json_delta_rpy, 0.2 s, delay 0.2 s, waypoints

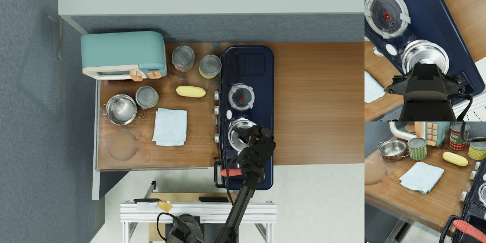R 286 -178 77, -1 0 -100, -58 -81 1, 17. Camera 348 -10 748, -2 2 -100, -2 -100 -2

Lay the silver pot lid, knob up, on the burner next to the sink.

{"arm": {"position": {"x": 2.9, "y": -4.0, "z": 5.7}, "rotation": {"roll": -0.5, "pitch": -1.7, "yaw": -1.2}, "grip": 0.03}}
